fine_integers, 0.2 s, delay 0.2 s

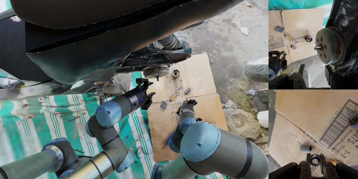R 449 -276 129, 51 -18 -84, -60 63 -49, 21. L 448 -35 427, 50 -49 -71, 86 29 41, 44. Camera 270 24 1219, 20 2 -98, 11 -99 0
44929,-27567,12943,-10777,24496,-5328,2118,44829,-3487,42691,15214,18138,-712,4421

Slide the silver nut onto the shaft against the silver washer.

48445,-21835,17540,-5875,22462,-4537,3,44823,-3493,42688,15204,18146,-717,4380
